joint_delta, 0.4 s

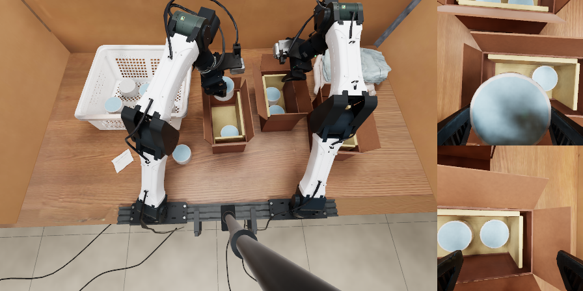R joints -4 132 142 -90 -25 -96, 469 -209 206, 19 40 -90, 98 3 21, 90. L joints -23 126 138 -91 21 60, 385 13 226, 2 -40 -92, -100 -8 1, 72. Camera -27 33 790, 34 -1 -94, -3 -100 0

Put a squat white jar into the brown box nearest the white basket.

R500500500500500500501 L489512515499522508459
